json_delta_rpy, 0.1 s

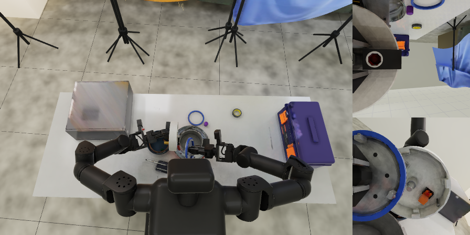R 275 -49 215, 15 94 -32, 59 -34 -73, 28. L 380 105 203, 31 -95 2, 0 2 100, 34. Camera -19 35 1404, 38 1 -92, 3 -100 0

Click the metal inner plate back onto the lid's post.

{"right": {"position": {"x": 12.4, "y": 3.7, "z": -2.0}, "rotation": {"roll": 3.1, "pitch": -0.9, "yaw": 1.4}, "grip": 0.00}, "left": {"grip": 0.00}}
